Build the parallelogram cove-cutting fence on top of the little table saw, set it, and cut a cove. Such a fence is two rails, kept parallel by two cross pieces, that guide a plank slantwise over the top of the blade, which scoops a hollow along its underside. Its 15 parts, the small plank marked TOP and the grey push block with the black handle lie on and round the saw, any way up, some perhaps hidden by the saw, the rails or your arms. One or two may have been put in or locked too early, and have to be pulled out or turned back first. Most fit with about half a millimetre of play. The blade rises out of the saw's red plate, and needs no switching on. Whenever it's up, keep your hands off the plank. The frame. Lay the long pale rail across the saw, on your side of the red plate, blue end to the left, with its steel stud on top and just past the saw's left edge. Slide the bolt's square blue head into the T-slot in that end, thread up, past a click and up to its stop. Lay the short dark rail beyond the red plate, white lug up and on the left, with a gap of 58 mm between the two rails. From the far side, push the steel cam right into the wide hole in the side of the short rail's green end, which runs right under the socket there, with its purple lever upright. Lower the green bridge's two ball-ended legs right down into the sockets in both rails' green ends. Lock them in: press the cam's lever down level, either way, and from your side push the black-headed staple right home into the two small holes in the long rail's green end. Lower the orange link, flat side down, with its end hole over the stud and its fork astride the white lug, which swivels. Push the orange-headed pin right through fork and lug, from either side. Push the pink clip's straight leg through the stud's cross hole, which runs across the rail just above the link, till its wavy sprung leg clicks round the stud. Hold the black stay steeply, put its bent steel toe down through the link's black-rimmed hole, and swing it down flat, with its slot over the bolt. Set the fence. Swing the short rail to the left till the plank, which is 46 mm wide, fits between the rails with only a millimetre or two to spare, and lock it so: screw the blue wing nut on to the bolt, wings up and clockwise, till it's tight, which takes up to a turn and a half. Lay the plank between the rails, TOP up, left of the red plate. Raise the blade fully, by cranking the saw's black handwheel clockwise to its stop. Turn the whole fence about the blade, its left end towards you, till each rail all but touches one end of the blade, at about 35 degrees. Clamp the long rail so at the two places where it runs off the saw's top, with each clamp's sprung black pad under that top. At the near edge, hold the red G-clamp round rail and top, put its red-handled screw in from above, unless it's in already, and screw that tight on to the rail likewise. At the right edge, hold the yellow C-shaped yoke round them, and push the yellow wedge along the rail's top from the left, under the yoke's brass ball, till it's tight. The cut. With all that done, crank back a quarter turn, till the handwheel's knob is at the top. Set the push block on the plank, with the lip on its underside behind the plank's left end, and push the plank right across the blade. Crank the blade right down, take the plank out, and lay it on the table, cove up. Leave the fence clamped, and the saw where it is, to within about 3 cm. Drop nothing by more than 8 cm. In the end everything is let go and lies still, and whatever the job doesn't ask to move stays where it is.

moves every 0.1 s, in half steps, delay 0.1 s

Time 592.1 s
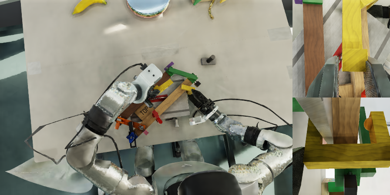C580 R546687292428499569500400500069e606653243 L515662287557579522562476425018e466621242

L555542478528532505490
L544546485528528503490
L537534490526524503490
L529530493520518502490
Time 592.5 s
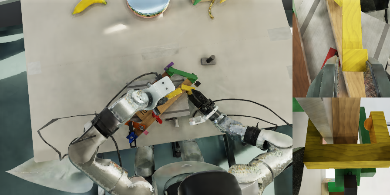C580 R546687292428499569500400500069e606653243 L522671282558579522549487414018e465625243

L525524497516514502490
L522518498514512500490
L520512498514510500490
L518508498512510499490
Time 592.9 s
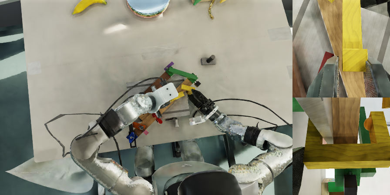C580 R546687292428499569500400500069e606653243 L525677281557579523544494411018e465628244

L518504498510510499490
L516504498510510499490
L516506498510508499490
L516506498510508499490
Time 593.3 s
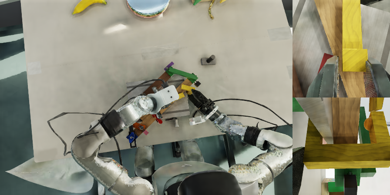C580 R546687292428499569500400500069e606653243 L525680281557579524542497409018e465630244

L516498500508506497490
L514496500506506497490
L512496497502506498490
L510496497
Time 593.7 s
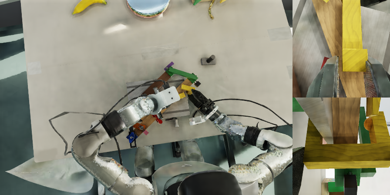C580 R546687292428499569500400500069e606653243 L526680281558577526541500409018e465631244

L511498495
L509498495
L508496497
L506498497
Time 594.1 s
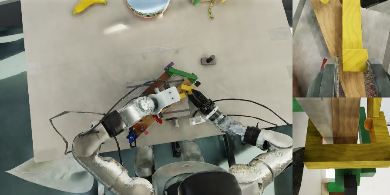C580 R546687292428499569500400500069e606653243 L526680281558577526540500408018e465631245

L497500508502502500490
L488504517500500502490
L483504524
L479506528
L494498521
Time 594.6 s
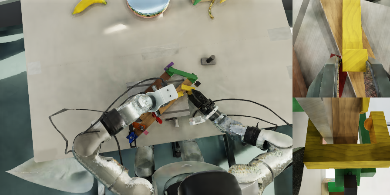C580 R546687292428499569500400500069e606653243 L524682283557578524540499408018e466631245

L500500516504498500490
L507500509504496502490
L510500505502492502490
L512502501500490500490
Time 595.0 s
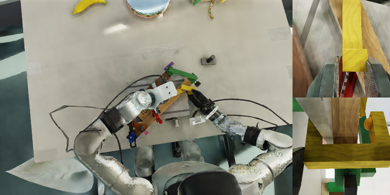C580 R546687292428499569500400500069e606653243 L524682286557578526541500409018e466631246

L516500500500490500490
L520500500500488500490
L522500498500488502490
L522500498498488500490
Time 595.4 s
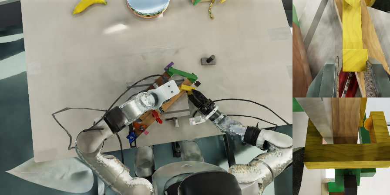C580 R546687292428499569500400500069e606653243 L526682287554578532549501413018e467632247

L523502496498488500490
L523502494498488500490
L523500494498490500490
L521500494496494500490
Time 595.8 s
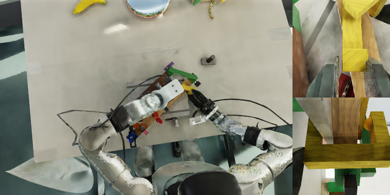C580 R546687292428499569500400500069e606653243 L529682289551578538557503418018e469633249

L519500494496496500490
L517500494496498500490
L517500496498498500490
L519500496498498498490
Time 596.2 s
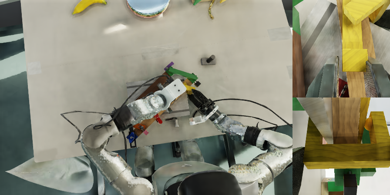C580 R546687292428499570500400499069e606653243 L530682289549578539561502421018e471633250

L520500498498496498490
L522498498
L522500498498498498490e511522509
L522498498498498498490e511524509
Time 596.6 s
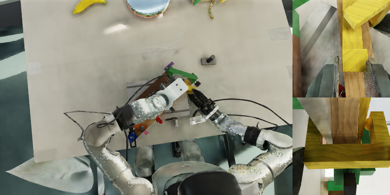C580 R546686292428499570500400499069e606653243 L532682289547578541564502423018e472633251

L522498498500496498490
L519498496
L517498496
L515498496
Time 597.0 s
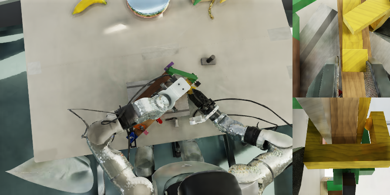C580 R546686292428499570500400499069e606653243 L533682290545579542566503425018e473636252

L515498496
L515498496
L515498496498504496490
L515498496498504496490
L515498496
L515498496
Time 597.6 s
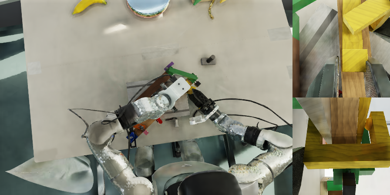C580 R546686292428499570500400499069e606653243 L533682290545579542566502425018e473636252

L515498496
L508500497500502498514
L504502498500500500512
L504500496500502500509
L506490501
